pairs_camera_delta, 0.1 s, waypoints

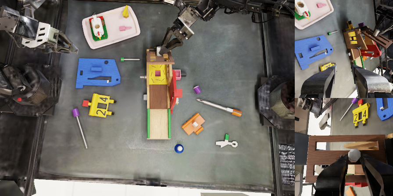R 44 -153 731, -70 64 32, 0 -45 89, 15. L -222 -141 677, 67 16 73, 73 9 -68, 28. Camera 863, 0 -25 -97

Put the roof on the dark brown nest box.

R: position x=+2 y=+25 z=+8 rotation rx=+16.2 ry=+0.4 rz=-0.3 grip=-15 | L: position x=+2 y=+0 z=+10 rotation rx=-1.2 ry=-1.6 rz=+0.8 grip=+1
